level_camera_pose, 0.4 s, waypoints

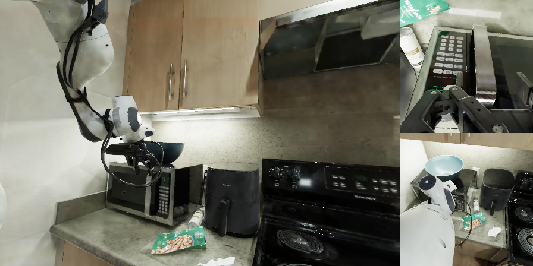R -243 131 736, 17 89 43, -94 2 33, 66. Camera 391, 0 -8 100, 100 -4 0
R439533434517589543406502533066

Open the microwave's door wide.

R443548445517587547406500534066
